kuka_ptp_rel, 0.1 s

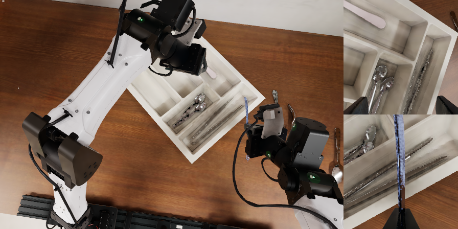R joints -2 70 38 -21 -22 -13, 315 -193 133, 57 36 -73, 37 -92 -16, 4. L joints -25 124 123 -63 23 -15, 446 -17 203, 19 -52 -83, -28 -84 46, 54. Camera 152 6 747, 26 4 -96, 15 -99 0

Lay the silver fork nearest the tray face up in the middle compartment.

R: PTP_REL {A1 3.26, A2 -0.50, A3 -1.84, A4 5.40, A5 2.44, A6 5.70}
R: GRIP(0.0)
L: PTP_REL {A1 0.20, A2 -0.07, A3 1.02, A4 -1.76, A5 1.33, A6 3.48}
L: GRIP(54.2)
